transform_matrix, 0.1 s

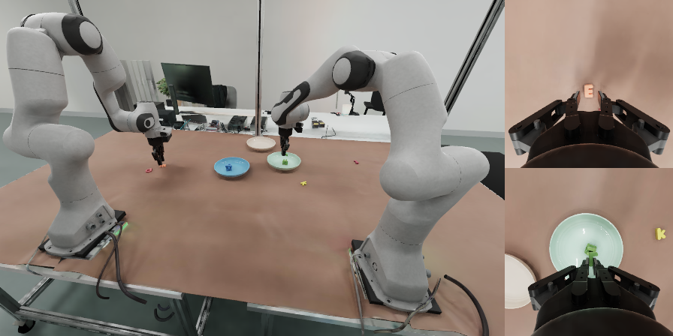R 592 -182 85, -1 -1 -100, -96 -27 1, 8. L 456 504 41, 0 0 -100, -97 -26 0, 38. Camera -470 -168 625, 84 13 -53, 16 -99 0
right matrix: 0.267 -0.964 -0.006 0.592 -0.964 -0.267 -0.008 -0.182 0.007 0.008 -1.000 0.085; gripper: 0.008
left matrix: 0.260 -0.965 -0.002 0.456 -0.965 -0.260 -0.004 0.504 0.003 0.003 -1.000 0.041; gripper: 0.038

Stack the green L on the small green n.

right matrix: 0.268 -0.964 -0.002 0.593 -0.964 -0.267 -0.007 -0.186 0.006 0.003 -1.000 0.067; gripper: 0.000
left matrix: 0.263 -0.965 -0.001 0.457 -0.965 -0.263 -0.006 0.501 0.005 0.002 -1.000 0.033; gripper: 0.037
